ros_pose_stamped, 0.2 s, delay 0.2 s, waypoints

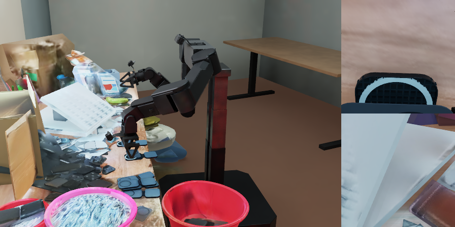R 510 -226 193, 95 0 -31, 0 -100 1, 99. L 494 367 29, 1 0 -100, 16 -99 0, 76. Base. Camera 530 1958 793, -13 -93 -34, -99 14 0
right_pose: {position: {x: 0.5097, y: -0.2262, z: 0.1929}, orientation: {x: 0.809, y: 0.001, z: 0.588, w: 0.003}}
right_gripper: {position: 0.0992}
left_pose: {position: {x: 0.4936, y: 0.3671, z: 0.0293}, orientation: {x: 0.997, y: 0.081, z: 0.007, w: 0.000}}
left_gripper: {position: 0.0758}
base: {forward: 0.0000, left: 0.0000, turn_left: 0.000}

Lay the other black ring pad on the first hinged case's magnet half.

right_pose: {position: {x: 0.5098, y: -0.2262, z: 0.1925}, orientation: {x: 0.809, y: 0.004, z: 0.588, w: 0.007}}
left_pose: {position: {x: 0.4944, y: 0.3656, z: 0.0272}, orientation: {x: 0.997, y: 0.081, z: 0.008, w: 0.001}}
left_gripper: {position: 0.0956}
